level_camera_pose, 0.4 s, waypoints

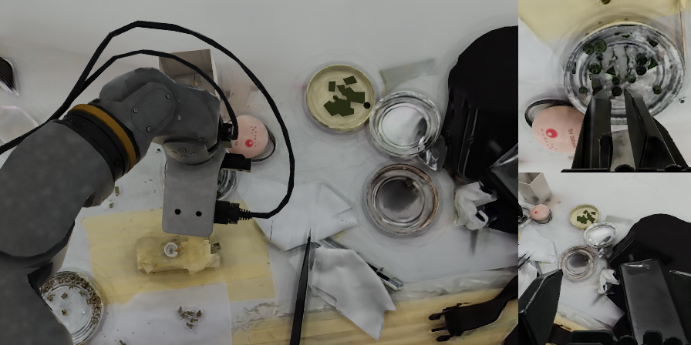R 279 523 107, -43 57 70, 86 3 50, 82. L -61 693 202, 1 100 7, -100 0 9, 11. Camera 711, 0 96 27, 100 0 0
R570631277457557570586503550082 L485673301501600507400500509011

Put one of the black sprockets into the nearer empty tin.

L484674301500600507400499509010
